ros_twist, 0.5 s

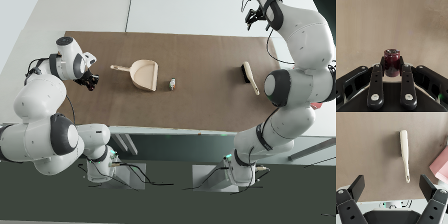R 548 -423 372, -2 -3 -100, -6 -100 4, 88. L 340 474 127, 0 3 -100, 12 -99 -3, 29. Camera -276 13 1060, 44 1 -90, 3 -100 1

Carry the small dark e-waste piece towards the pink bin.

right_twist: {linear: {x: 0.000, y: 0.000, z: 0.000}, angular: {x: 0.00, y: 0.00, z: 0.00}}
right_gripper: {position: 0.088}
left_twist: {linear: {x: 0.004, y: -0.150, z: 0.000}, angular: {x: 0.01, y: -0.01, z: -0.07}}
left_gripper: {position: 0.000}
